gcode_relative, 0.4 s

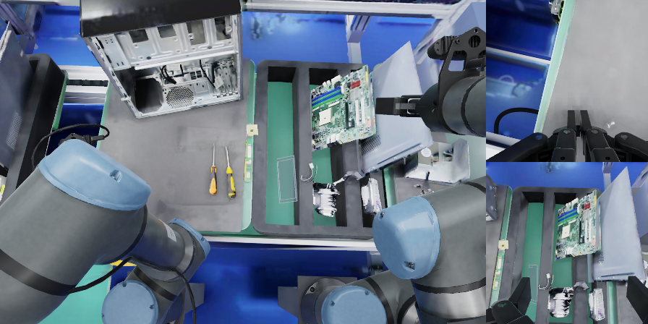R 370 -289 443, 48 2 -87, 3 -100 -1, 88. L 365 424 18, 33 8 -94, 22 -98 0, 6. Camera 63 3 994, 33 0 -94, 2 -100 1

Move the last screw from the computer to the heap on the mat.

T2 G91 G1 X-0.2 Y-1.6 Z13.8 A-0.1 B0.1 C-0.4 S23.8
